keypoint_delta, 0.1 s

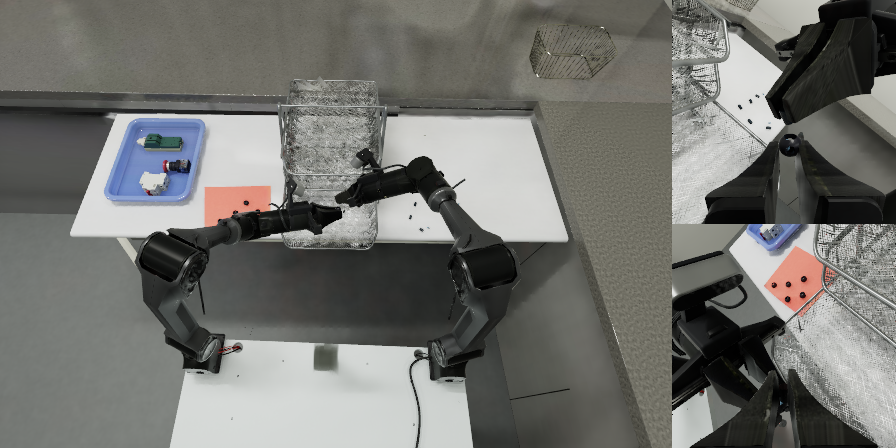R 15 767 494, -81 57 10, 45 51 73, 6. L 4 799 467, 94 19 27, 33 -56 -76, 14. Camera 978, 0 88 48, 100 0 0

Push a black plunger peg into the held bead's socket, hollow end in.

R499498499501501503496496495 L500500500495508511505492489
